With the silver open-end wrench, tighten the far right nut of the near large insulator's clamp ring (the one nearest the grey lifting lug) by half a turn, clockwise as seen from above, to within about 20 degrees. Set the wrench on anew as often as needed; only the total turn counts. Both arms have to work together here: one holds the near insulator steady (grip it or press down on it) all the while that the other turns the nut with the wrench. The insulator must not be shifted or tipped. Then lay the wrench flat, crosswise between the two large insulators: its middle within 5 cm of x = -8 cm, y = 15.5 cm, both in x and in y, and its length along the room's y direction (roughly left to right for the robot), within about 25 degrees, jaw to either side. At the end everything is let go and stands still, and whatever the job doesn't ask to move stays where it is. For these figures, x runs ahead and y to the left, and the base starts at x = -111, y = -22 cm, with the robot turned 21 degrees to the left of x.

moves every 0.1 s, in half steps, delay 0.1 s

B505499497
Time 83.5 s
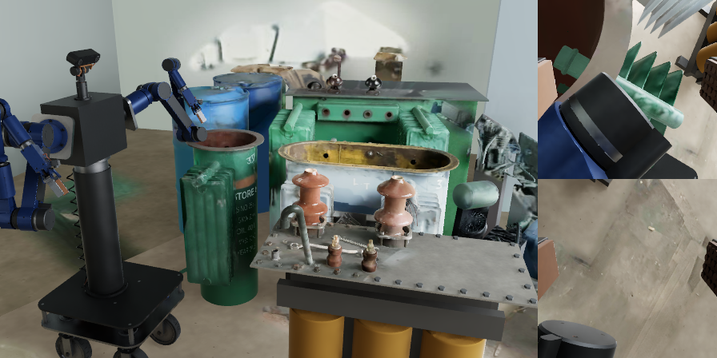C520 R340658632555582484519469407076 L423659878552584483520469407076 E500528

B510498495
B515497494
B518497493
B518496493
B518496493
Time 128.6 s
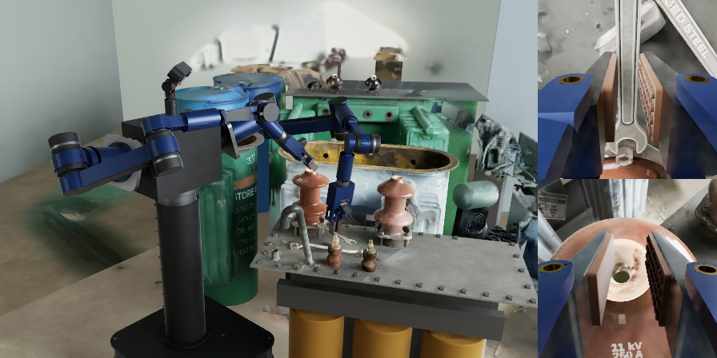C520 R542652686562570536550500414019 L558699654491599513417500444012 E539541

R498496498 L531494516500452500490
R496490498 L534492529500438500490
R496484498 L535490539500428500490
R496482496 L529492544500424500490
R496482494 L526494546500424500490
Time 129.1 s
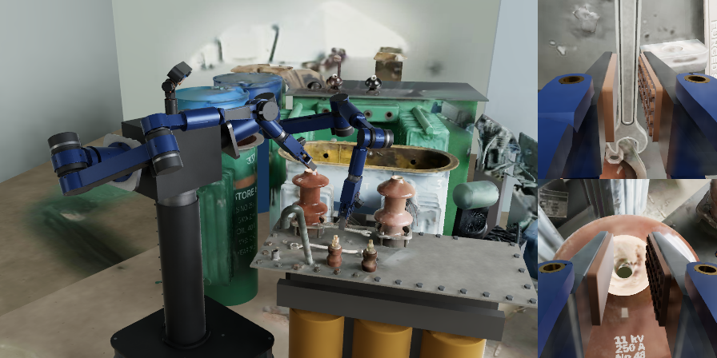C520 R540651686561571536551500414019 L566697660485599507461500408012 E539541

R489482493500498500506 L519498543500422500490
R483480489500498500506 L515502539500418500490
R475478482500500500518 L509508535500418500490
R466476479500500500516 L502512532500418500490
R462474473500500500527 L498514524500436500490
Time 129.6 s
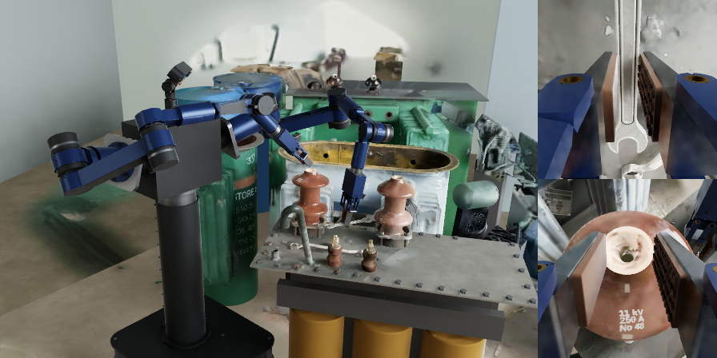C520 R535646683560571537551501414032 L569698670485599494538501408012 E539541

R462474471500500500519 L497516516500456500490
R464476475500500500526 L497528510500476500490
R466480476500502500517 L496538506500490498490
R477486484500502500517 L498542504
R485490487500500500509 L498544504
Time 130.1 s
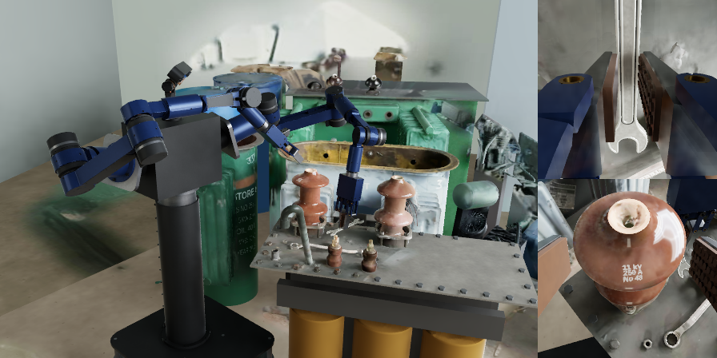C520 R525640677560571537551501414068 L569705673488599490565500424012 E539541

R494496494500500500505 L498532502
L498520502
L500512500
L500510500
L500506500
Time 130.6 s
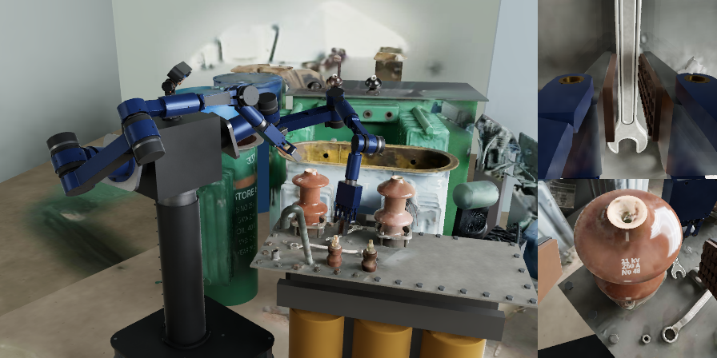C520 R524639676560571536551501414073 L568711674488599490565500424012 E539541

hold
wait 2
L500500500500498500514
L500500500500498500513
L500500500500500500511
hold
